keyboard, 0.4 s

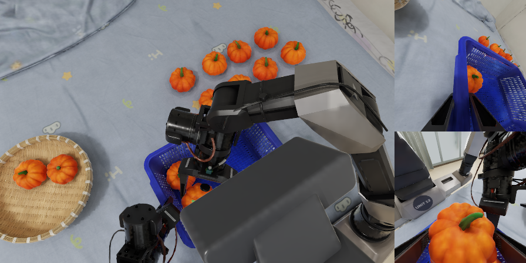R 11 574 69, -17 76 -63, -97 -2 23, 78. L -76 658 69, 16 73 66, 72 -54 43, 17. Camera 747, 0 93 37, 100 0 0

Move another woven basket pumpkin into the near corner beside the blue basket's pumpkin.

R> d1 f50 s2 x41 L> x17
